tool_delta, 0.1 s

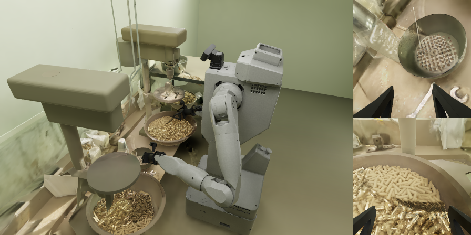R -3 1020 1545, -86 37 35, 39 2 92, 90. L -207 1072 1081, -53 59 61, 84 45 30, 47. Camera 1240, 0 56 83, 100 0 0

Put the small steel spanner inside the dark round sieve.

R500500500500500500499 L485495512488491512501
